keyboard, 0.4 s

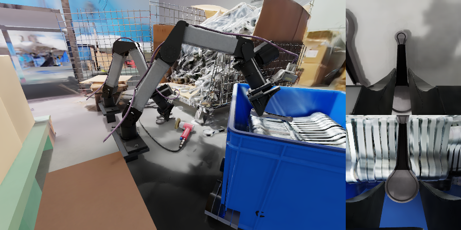R 344 214 557, 54 81 -23, -38 -1 -93, 55. L -38 416 919, 50 81 31, 52 1 -86, 20. Camera 438, 0 39 92, 100 0 0

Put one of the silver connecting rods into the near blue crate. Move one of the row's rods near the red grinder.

R> a1 f18 j2 x40 L> a1 x20
